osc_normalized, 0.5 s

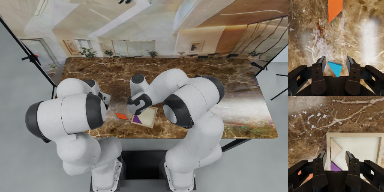R 377 30 69, 0 0 -100, -27 -96 0, 41. L 340 282 75, 0 0 -100, -99 15 0, 44. Camera -139 9 1144, 48 -1 -88, -1 -100 1

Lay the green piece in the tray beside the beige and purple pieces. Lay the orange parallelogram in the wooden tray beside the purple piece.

[0.001, -0.002, 0.011, 0.000, 0.000, 0.000, 0.03, 0.000, 0.000, 0.000, 0.000, 0.000, 0.000, -0.04]
